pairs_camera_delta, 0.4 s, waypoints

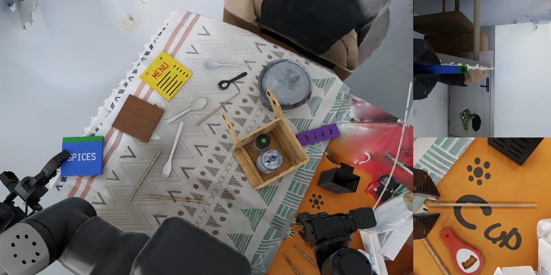R 290 269 964, 0 22 98, 20 96 -21, 25. L -457 60 1039, 68 -71 15, -1 -21 -98, 13. Camera 1035, 0 -21 -98

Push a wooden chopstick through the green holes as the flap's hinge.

R: grip=-1 | L: position x=+1 y=-2 z=-7 rotation rx=+0.2 ry=+0.0 rz=+0.0 grip=-13
